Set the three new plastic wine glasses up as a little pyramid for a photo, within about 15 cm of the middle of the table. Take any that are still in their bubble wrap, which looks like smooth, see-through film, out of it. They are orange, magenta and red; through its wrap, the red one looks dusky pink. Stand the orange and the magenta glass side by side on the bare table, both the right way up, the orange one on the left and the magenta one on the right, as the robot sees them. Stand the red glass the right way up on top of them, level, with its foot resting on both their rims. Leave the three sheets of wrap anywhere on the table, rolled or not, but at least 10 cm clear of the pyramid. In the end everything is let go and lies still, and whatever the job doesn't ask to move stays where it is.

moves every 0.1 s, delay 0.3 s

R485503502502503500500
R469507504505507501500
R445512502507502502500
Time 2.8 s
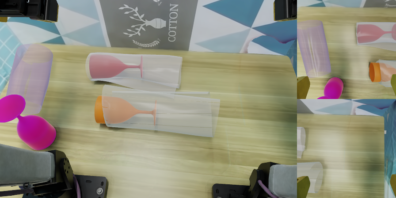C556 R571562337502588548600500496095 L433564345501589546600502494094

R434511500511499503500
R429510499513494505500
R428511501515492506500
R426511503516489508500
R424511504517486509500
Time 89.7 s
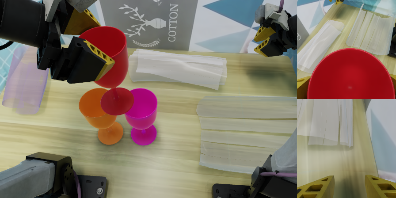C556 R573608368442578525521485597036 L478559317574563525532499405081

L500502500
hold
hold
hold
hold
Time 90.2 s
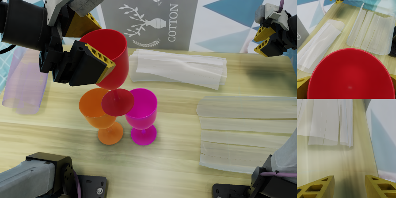C556 R573608368442578525521485597036 L478560317574563525532500405081

hold
hold
hold
L500500500500500500514
L500500500500500500514
L499500500500500500511
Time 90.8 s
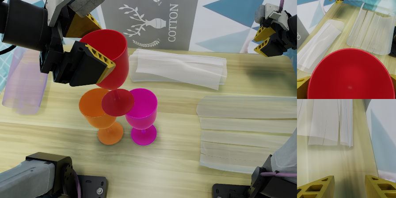C556 R573608368442578525521485597036 L478560317574563525532500405082

hold
hold
hold
L497491497503499500500
L494482494507497500500
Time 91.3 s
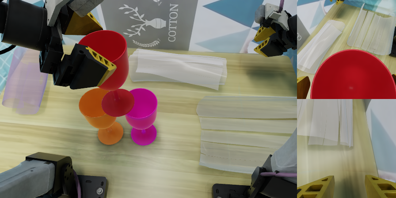C556 R573608368442578525521485597036 L478560317574562526532501405093

L491469494508497499500
L489459495509498499500
L485451513511493499500
L482449530512489499500
L479454542513486500500
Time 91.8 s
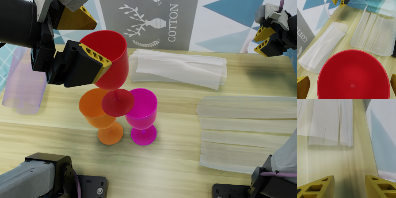C556 R573608368442578525521485597036 L475552316573559534536509407094

L478456545515485501500
L482464538512488501500
L485469533510490501500
L489480521506493501500
L493489512504495501500
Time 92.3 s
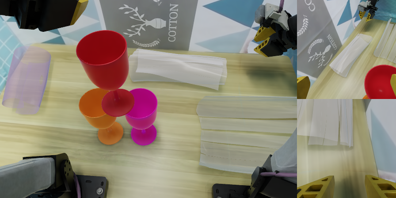C556 R573608368442578525521485597036 L468534331567551554550523416094

L495495506502496501500
L496495504502496501500
L496496504502496501500
L496496504502496501500
L497496503502497501500
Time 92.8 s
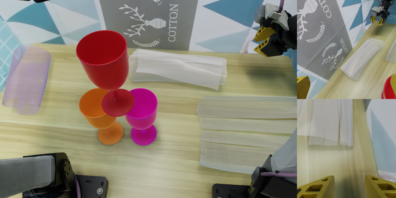C556 R573608368442578525521485597036 L467530335565548558553526419094

L498497502
L499497500
L500498499
L500498499
hold
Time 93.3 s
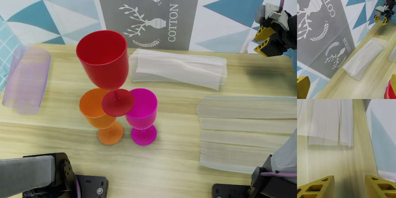C556 R573608368442578525521485597036 L466529336563548561555527421094

hold
hold
hold
hold
hold
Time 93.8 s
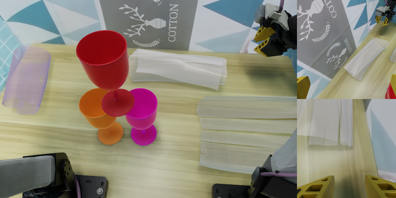C556 R573608368442578525521485597036 L466528336563548562555529422094

hold
hold
hold
hold
hold
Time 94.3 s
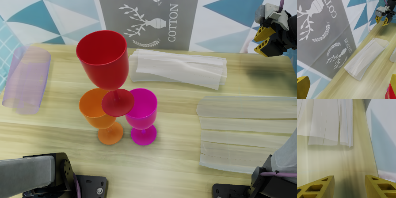C556 R573608368442578525521485597036 L466528336563548562555529422094

hold
hold
hold
hold
